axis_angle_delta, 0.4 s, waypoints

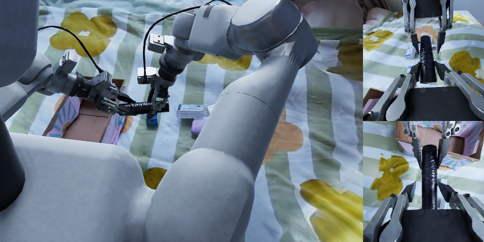R 564 -30 175, -7 36 -93, 98 21 1, 60. L 559 18 176, 19 -78 -59, -97 -23 -2, 37. Camera -184 -224 1006, 65 9 -75, 14 -99 1

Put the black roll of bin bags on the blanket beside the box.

right position: 1.0 -1.8 2.4; rotation: -0.05 -0.26 -0.96 5.1; gripper: 6.1
left position: 0.1 1.8 0.1; rotation: 0.05 -0.03 1.00 1.1; gripper: 2.5
